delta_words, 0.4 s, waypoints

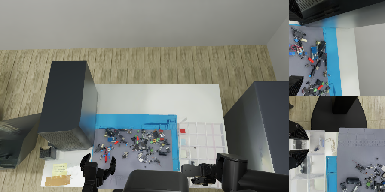R 221 1164 121, -22 97 2, 4 -1 100, 19. L -217 1156 222, 9 57 82, 99 2 -13, 105. Camera 1263, -1 91 42, 100 1 0

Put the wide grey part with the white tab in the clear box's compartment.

R right 14 down 9 near 7 tipaway 0 close 8
